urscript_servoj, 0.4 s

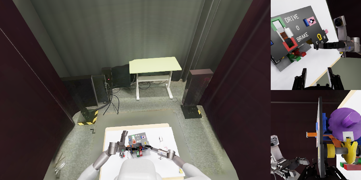R joints 13 45 -54 -75 109 29 43, 378 -75 172, 38 93 0, 0 0 -100, 16. L joints -18 36 37 -117 -117 54 48, 339 6 234, 17 -68 -71, -32 -72 61, 52. Camera -55 -9 1386, 71 -2 -71, -6 -100 -3
servoj([0.2267, 0.7917, -0.9432, -1.3041, 1.8977, 0.4975, 0.7553]) # right
rq_move(197) # right
servoj([-0.3079, 0.6352, 0.6446, -2.0479, -2.0462, 0.9411, 0.8435]) # left
rq_move(68) # left

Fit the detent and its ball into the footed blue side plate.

servoj([0.1929, 0.8760, -0.9394, -1.3169, 1.8926, 0.5067, 0.8357]) # right
rq_move(196) # right
rq_move(71) # left
